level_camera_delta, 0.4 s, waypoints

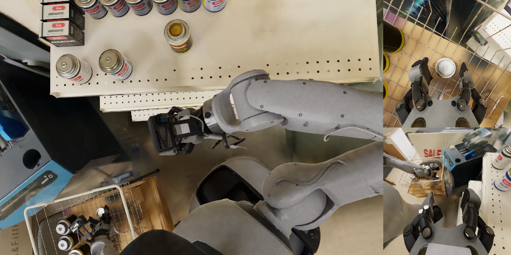R -152 587 5, -86 42 -28, -28 8 96, 67. L -547 1098 -322, -43 75 49, 70 -6 71, 68. Camera 715, -13 99 5, 99 13 0

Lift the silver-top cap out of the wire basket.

R500500500500500500495 L500502500500500500460
